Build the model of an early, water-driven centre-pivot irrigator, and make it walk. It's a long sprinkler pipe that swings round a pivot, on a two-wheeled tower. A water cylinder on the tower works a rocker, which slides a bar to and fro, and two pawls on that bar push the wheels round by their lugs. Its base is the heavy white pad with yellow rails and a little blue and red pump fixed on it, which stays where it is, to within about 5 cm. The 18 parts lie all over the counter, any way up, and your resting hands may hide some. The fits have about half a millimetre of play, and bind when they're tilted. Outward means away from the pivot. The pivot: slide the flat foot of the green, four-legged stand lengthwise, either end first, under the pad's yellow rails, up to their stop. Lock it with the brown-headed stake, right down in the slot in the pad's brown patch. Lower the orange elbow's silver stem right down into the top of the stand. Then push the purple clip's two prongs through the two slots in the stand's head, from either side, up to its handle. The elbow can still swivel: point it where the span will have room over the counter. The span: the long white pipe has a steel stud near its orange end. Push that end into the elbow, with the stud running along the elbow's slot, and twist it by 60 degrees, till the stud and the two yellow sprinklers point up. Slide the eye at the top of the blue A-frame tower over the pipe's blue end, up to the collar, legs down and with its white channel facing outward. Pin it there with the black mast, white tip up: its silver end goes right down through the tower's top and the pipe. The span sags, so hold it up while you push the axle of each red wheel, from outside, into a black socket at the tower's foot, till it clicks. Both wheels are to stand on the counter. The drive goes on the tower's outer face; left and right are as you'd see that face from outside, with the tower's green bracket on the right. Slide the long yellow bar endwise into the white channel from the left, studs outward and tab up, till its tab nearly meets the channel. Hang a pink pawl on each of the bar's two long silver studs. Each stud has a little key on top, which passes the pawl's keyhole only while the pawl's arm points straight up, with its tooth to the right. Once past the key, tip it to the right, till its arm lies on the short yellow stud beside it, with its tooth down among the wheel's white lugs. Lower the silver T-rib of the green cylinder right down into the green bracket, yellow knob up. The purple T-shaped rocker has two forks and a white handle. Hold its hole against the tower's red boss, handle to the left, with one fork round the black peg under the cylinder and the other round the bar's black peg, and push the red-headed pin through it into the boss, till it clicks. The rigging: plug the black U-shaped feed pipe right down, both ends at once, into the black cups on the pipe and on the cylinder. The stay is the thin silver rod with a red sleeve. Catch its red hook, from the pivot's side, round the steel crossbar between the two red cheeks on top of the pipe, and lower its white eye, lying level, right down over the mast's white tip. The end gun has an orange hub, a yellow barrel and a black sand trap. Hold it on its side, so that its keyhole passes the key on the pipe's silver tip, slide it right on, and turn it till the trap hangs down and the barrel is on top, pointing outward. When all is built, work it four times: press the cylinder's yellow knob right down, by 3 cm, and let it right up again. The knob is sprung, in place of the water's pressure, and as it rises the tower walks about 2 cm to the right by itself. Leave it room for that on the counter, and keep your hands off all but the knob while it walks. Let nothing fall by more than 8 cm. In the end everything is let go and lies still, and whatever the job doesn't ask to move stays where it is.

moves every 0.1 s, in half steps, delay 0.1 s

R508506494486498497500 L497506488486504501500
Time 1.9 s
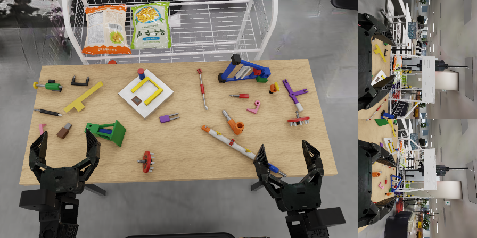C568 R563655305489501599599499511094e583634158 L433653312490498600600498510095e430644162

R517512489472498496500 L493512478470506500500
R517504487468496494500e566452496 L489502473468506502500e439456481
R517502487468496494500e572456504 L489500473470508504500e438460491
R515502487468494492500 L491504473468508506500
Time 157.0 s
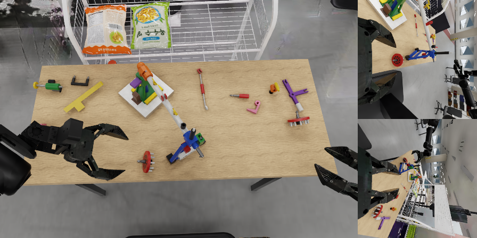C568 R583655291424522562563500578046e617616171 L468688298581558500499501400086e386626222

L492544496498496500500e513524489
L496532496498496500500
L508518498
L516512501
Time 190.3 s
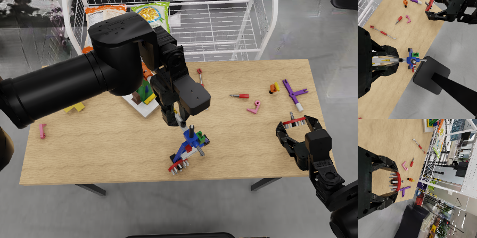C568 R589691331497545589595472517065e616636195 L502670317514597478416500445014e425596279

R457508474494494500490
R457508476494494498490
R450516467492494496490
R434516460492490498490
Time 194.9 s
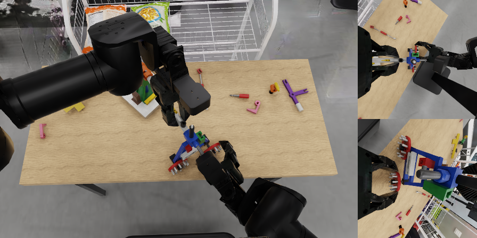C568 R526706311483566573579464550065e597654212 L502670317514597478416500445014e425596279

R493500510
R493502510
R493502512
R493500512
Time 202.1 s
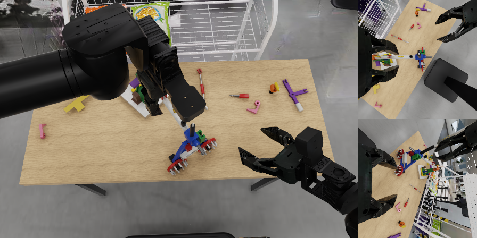C568 R548679311445556562577505563083e619632195 L494656322507600501417507444037e417584276

R544476498499498512500 L470512498514498505500
R547464485497494520500 L458516504520496509500
R567460488497496520500 L454518499522496509500
R544476494497498512500 L470514498512498505500
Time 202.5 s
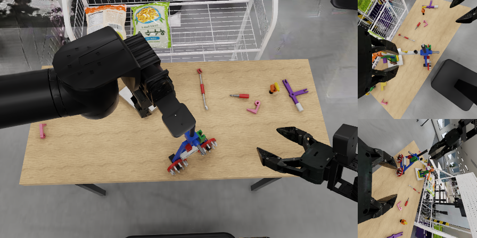C568 R559671308434549557572519566083e620628190 L487658322502598517418511444037e410583272

R543478488497500512500 L470514498512498507500
R546466472497494520500 L460514506522496509500
R560464473497496522500 L456520498522496509500
R541480488497500512500 L470516494512498505500
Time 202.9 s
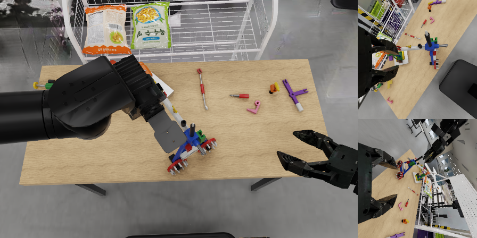C568 R567665303426541554566530568083e620625185 L480659323497595531418515445037e406583269

R539482482497498512500 L470516496512500507500
R542472462497494520500 L458516506519502511500
R556474463497496522500 L454524497517504511500
R552474461495496522500 L446526497521508515500e471516476
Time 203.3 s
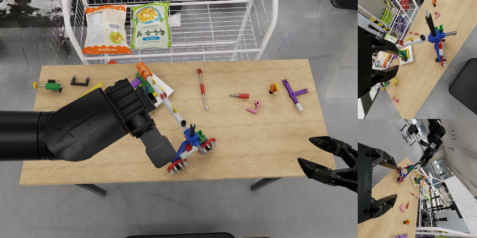C568 R575660297419532550559541570083e620624182 L474662324492590542416517448037e402584266

R552472461495496520500 L436528498525512519500e469520474
R531486478497498510500 L432538490523512521500
R514498497 L432536494525510521500
L432536492525510521500
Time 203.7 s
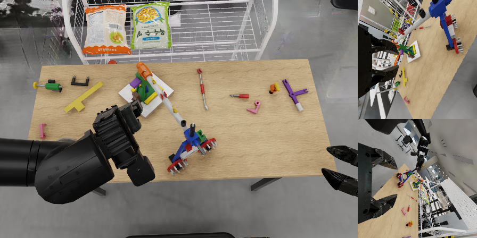C568 R583656291415525547553549570083e620622180 L463666325486578562409515460037e396587261

L430538492525512521500
L430540490519514521500
L428540494517516523500
L428536498515520525500e461516446
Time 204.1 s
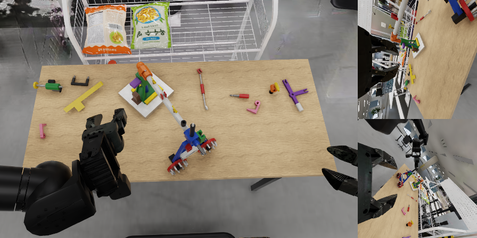C568 R583656291415525547553549570083e620622180 L451671325484562577404507474037e391590255

L428540494509522527500e459512440
L428536498509522525500
L428534500509524525500
L426534500511524527500
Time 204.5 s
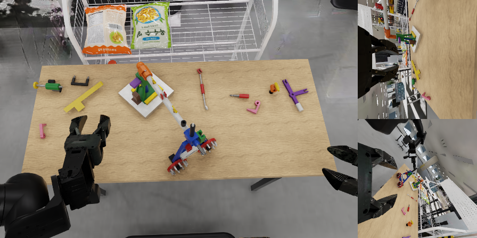C568 R583656291415525547553549570083e620622180 L439677325490551585401491493037e384592244

L428532498511522527500
L428536498507522524500
L428534500507524524500
L426534500501524526500
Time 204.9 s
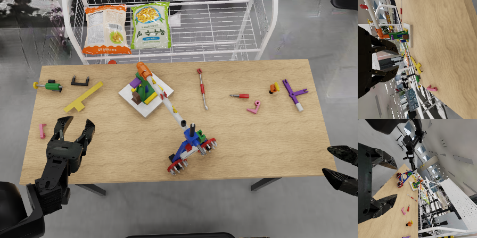C568 R583656291415525547553549570083e620622180 L427682325499543590404474512037e380592234

L428536500495526526500e483500445
L430530504495526526500e485504447
L426530506495524526500
L431530510495526524500
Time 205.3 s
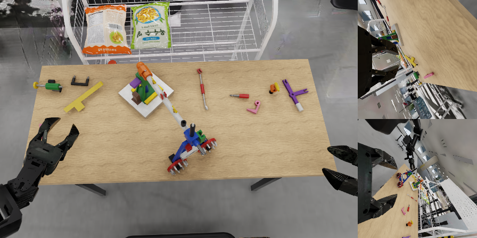C568 R583656291415525547553549570083e620622180 L415689326511547588415458533037e377592226

L431536508493524524500
L454524503495512516500
L471522512497512514500
L481530517495520516500
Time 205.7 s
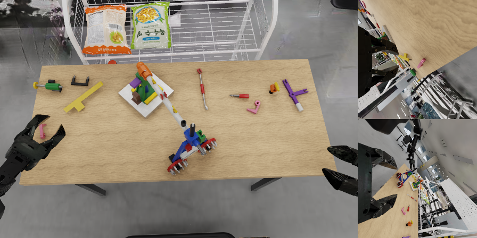C568 R583656291415525547553549570083e620622180 L406694328517552584428449546037e377592226

L475530519495518516500
L483524517497510512500
L493518514500506508500e507510520
L499514510500504504500e505510512
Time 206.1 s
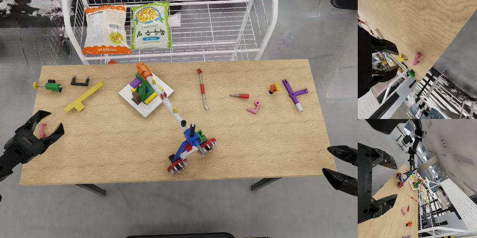C568 R583656291415525547553549570083e620622180 L404698332521555581438444555037e379592234

L498514508498504504500
L497512510
L497510510498504504500
L498512508498504504500
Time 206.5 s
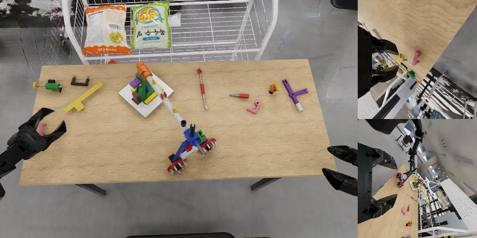C568 R583656291415525547553549570083e620622180 L404700335522557580441443557037e380593237

L496510506
L496508500
L494504498
L494502498
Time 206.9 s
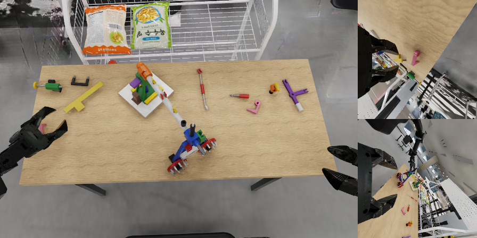C568 R583656291415525547553549570083e620622180 L405702336522557579442443558037e381594239

L496502498
L496502498
L496502498
L496502498
L496502498
L496502498
L496502498
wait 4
L503510514
L508522531
L512520535
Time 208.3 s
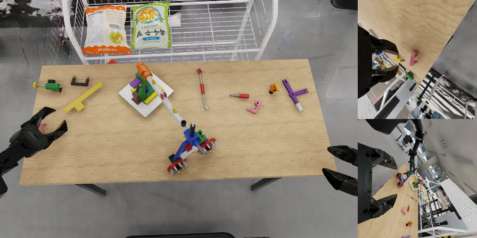C568 R583656291415525547553549570083e620622180 L404704338522558579442443558037e383595241

L508518529
L505514522
L507510520
L503506512500502502463
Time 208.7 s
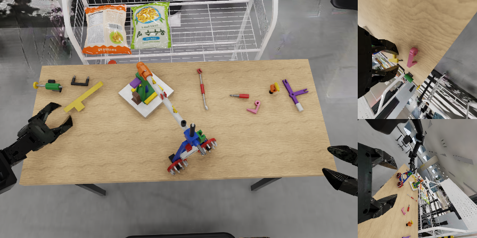C568 R583656291415525547553549570083e620622180 L406707343522557579442442558037e386598247

L504500506500502500463
L502498504500500500474
L504498502500500500487
L504498502500500500487
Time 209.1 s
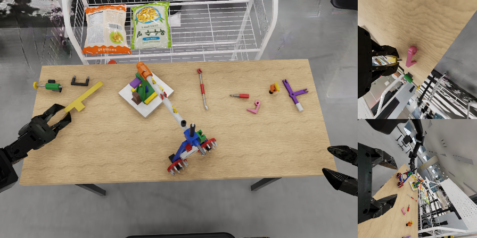C568 R583656291415525547553549570083e620622180 L406708344522558579443442558014e387599248

L504498502500500500487
L504490502
L504480502
L502468502
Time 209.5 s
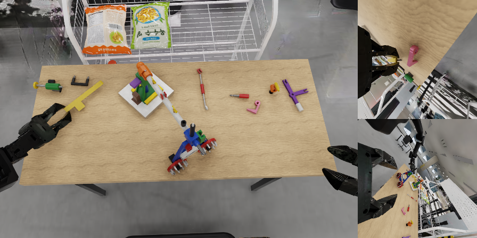C568 R583656291415525547553549570083e620622180 L406707344522558579443442558014e386598247

L502460500
L504474500
L506492500
hold
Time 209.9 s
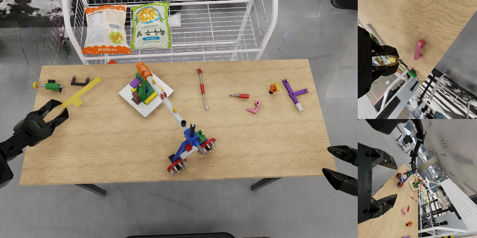C568 R583656291415525547553549570083e620622180 L406701344522558579443442558014e384594245

hold
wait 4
R485494523495508514460 L500470500492500492490
R471486546491516526460 L500442500483502485490
R465484554490518530460 L513440491477502479490
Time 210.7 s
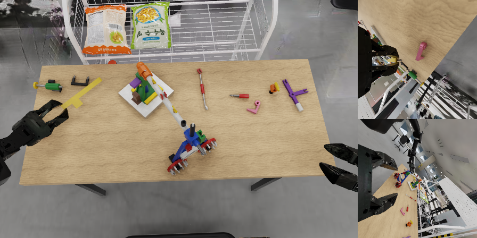C568 R581655294416520550552554566067e619624181 L407698343525561575441448562014e383592243

R467484554490520532476 L531456476473502476490
R465484552488520531488 L540488460471502476490
R463484552490518530495 L544506458473500474490
R457484550483504519500 L545520452471500476490
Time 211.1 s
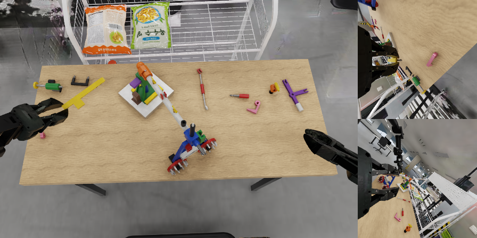C568 R575651306422507562548570553035e617631186 L413692337537570561435472571014e380586237

R453486547473492511500 L543520452471502476490
R455484548472484502500 L547516455471504476490
R452492541470482502500 L543516454471502476490
R450494539474482495500 L544510456471502476490e502512506
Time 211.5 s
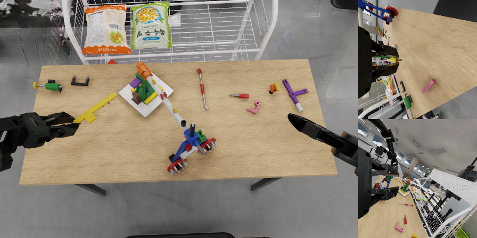C568 R565649315418513555540582541034e621631200 L423696326551573545433501575014e381587238

R446498535477480487500 L543510454471502476490
R442496531485480477500 L544502456471502476490
R442500527492482471500 L543502452471502478490
R439500519492480471500 L544496456471502476490
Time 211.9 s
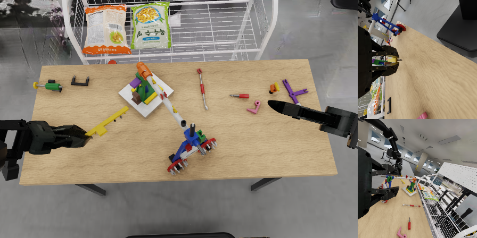C568 R554648322414531541546582534034e627622221 L433698316565571527437530572014e382588241

R437500515492480469500e489472598 L545498452471502476490
R435496512494480470500 L543496454471502476490
R433494508492478471500 L543494450471502476490
R434494502494480470500 L539494450471502478490
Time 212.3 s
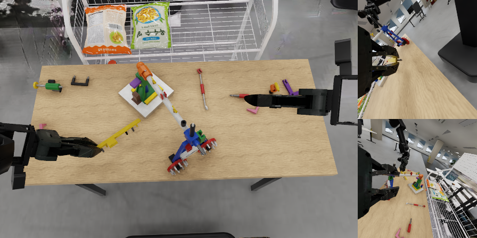C568 R541650325419552527559573536034e625617240 L443697305578562511446556563014e384590244

R436492500498484468500 L537496448469502476490
R434492490502486468500 L535496448471502476490
R435494484506490466500 L531496444471502476490
R437492478508490464500e473464553 L527494441471502476490
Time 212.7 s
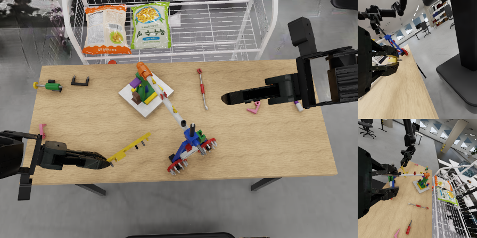C568 R529649324432571518571557541034e617613257 L451695293588548498459577549014e386593248

R436490470506488464500e467462554 L523496439471502476490e506532502
R440490471508490464500 L520496437469502476490e506534500
R440494469508490464500 L517496439469502476490
R440498467506488466500 L521496441471502476490
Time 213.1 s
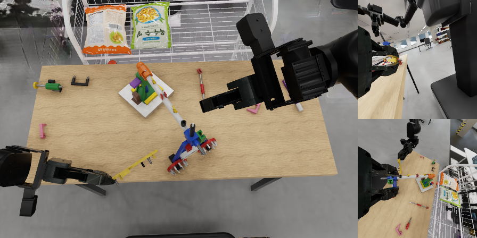C568 R517648319453586519581535547034e609607268 L456693280595529487476592531014e388599249

R440502469506490466500 L523496441471502478490
R465502482505494480500 L514500465483502487490
R474516491503492482500e470458526 L523500489485500489490
R482532499503494476500e462450530 L536498502481500485490
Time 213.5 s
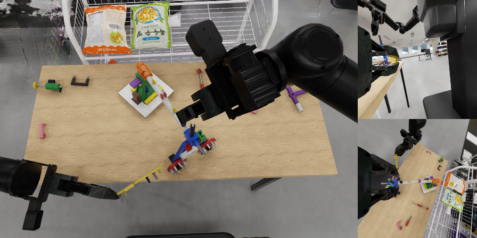C568 R507648315467592519583519552034e599603276 L460692271597515482488598516014e390604251

R482530499505494476500 L538498502481502485490
R494526504505498484500 L526502509488500491490
R496520506503498490500 L517502513494500496490e512524503
R498518506500498492500e489464509 L515500513496500496490e508520498
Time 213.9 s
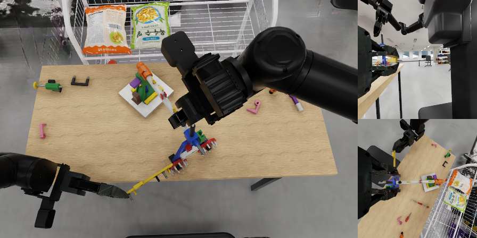C568 R504655315481596521583504555034e592597281 L467692271598503481497600504014e396610256

R498516504e494458508 L513498515
R504510508504500494500 L513500511498500496490
R500514504502500494500 L513500511
R496512502 L511500511496500498490
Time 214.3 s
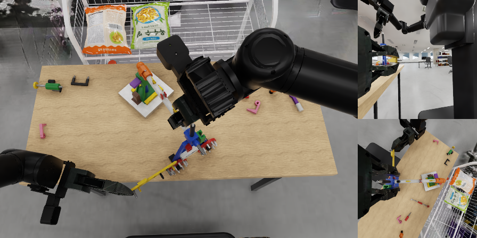C568 R504658316484596522583502555034e590593282 L470692273598501481500600502014e398613256

R500510502500498496500e492476506 L510498509
R500508500e494476504 L506500506
R502498504 Le498508494
Le498508494
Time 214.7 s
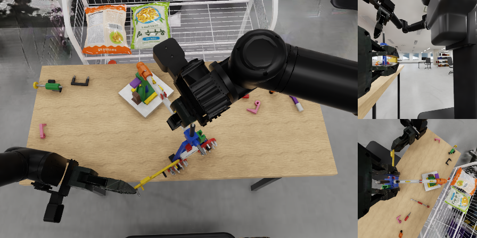C568 R504660316486597522583500556034e589590283 L472692274598500480501600500014e400614258

hold
hold
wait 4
R496516504
R494528508500500502500
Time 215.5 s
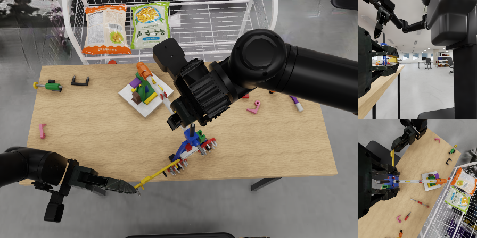C568 R504660316486597522583499556034e588590283 L472692275598499481501600500014e399615257

R496534504
R498528504
R498522502
R498518500
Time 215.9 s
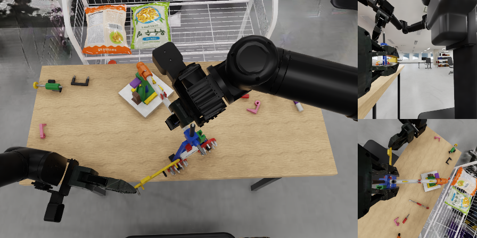C568 R503665318485596522583500556034e587593283 L472692275598499481501600500014e399615257

R498516500498500500500
R498516500
R500518502
R500520500
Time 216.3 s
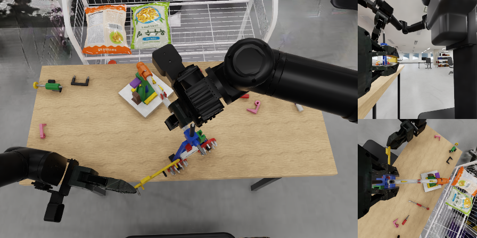C568 R502668319485596522583500556034e587594284 L472692275598499481501600500014e399615257

R500512498498500500466
R500506496498500500466
R500502496500500500476
R500502498500500500486
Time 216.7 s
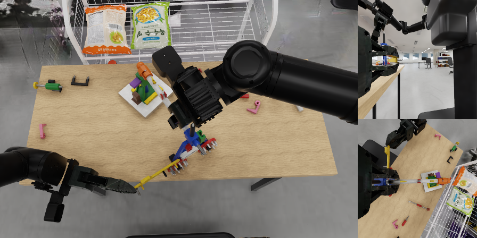C568 R502670319485596522583500556015e586595284 L472692275598499481501600500014e399615257

R500504498498500500486
R502502498498500500486
R502502498
R502502496
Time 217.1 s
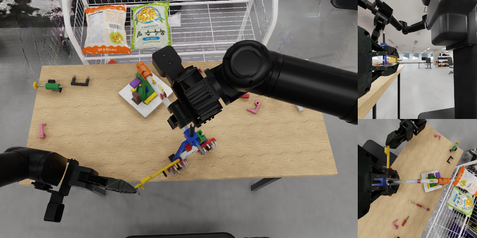C568 R502670319485597521583500556015e586595284 L472692275598499481501600500014e399615257

R502502496
R502502498
R502502498
R502502496
R502502496
R502502498
R502502498
R502502498
R502502498
R502502496
R500502498
R500502498
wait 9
L500498502
L500494506
L500496506
L502498506
L504500504
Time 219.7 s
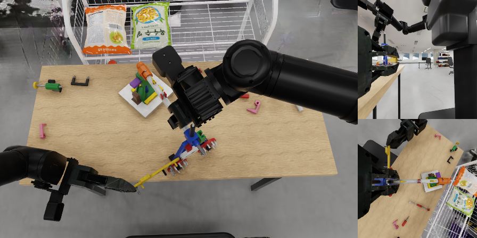C568 R502670319485597521583501556015e586595284 L471691276598499481501600500014e399615257

L506498502
L506498502
L508500502
L508500502e498510494
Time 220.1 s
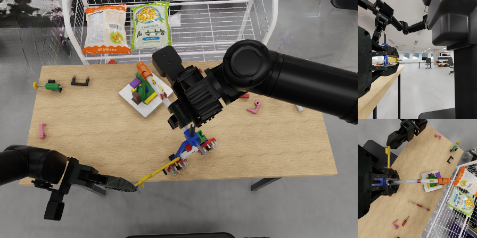C568 R502670319485597521583501556015e586595284 L472691276598499481501600500014e400615257

L506500502e498510492
L504500504
L504500502
L504500502
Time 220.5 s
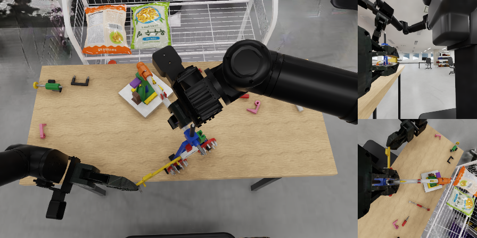C568 R502670319485597521583501556015e586595284 L473691277598499481501600500014e399616257

L506500502
L508500504
L508500504
L510500507
L512498507
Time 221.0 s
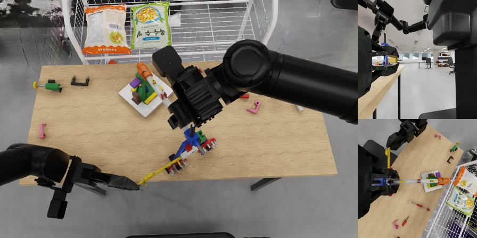C568 R502670319485597521583501556015e586595284 L474691277598499481501600500014e400616257

L512498509e502510496
L512498509e502512496
L511498511
L514498509
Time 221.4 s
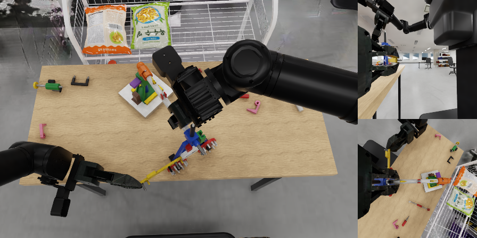C568 R502670319485597521583501556015e586595284 L476691278598499481501600500014e400617257

L515500511
L515500511
L512498509
L512498507
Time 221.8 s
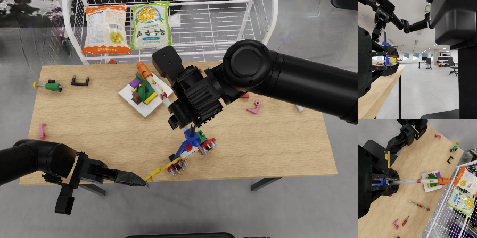C568 R502670319485597521583501556015e586595284 L478691280598499481501600500014e402618258

L514500509
L514500509
L514498509
L514498509e506512498
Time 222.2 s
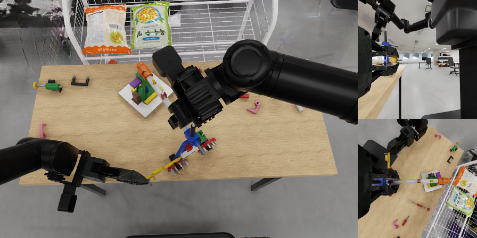C568 R502670319485597521583500556015e586595284 L480691281598499481501600500014e403619258

L514500509e504512496
R498502496 L515498511
L515498511
L514498509
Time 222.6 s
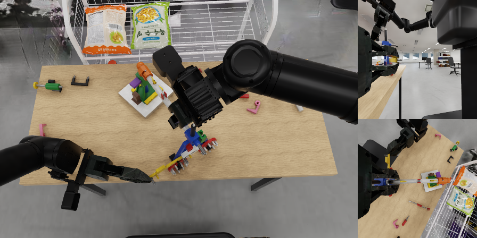C568 R502670319486597521583500556015e586595284 L482692283598500481500600500014e404620258

R498502498 L513498511
R498502498 L515498511
R498502496 L515498511
R498502496 L515498511
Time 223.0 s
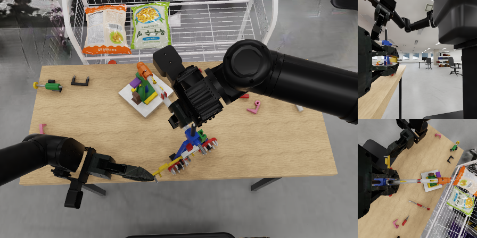C568 R502670319486597521583500556015e586595284 L484692284598500481500600500014e405621259

R498502496 L515498511
R496502496 L513496511
R496502496 L513496511
R496502496 L515498511
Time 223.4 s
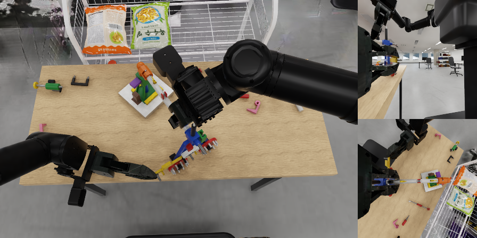C568 R503670319486597521583500556015e586595284 L486692285598500481500600500014e407621260

R496502496 L515498511e508510500
R496502496 L515496511e508512498
R496502496 L515496511
R496502496 L513498511
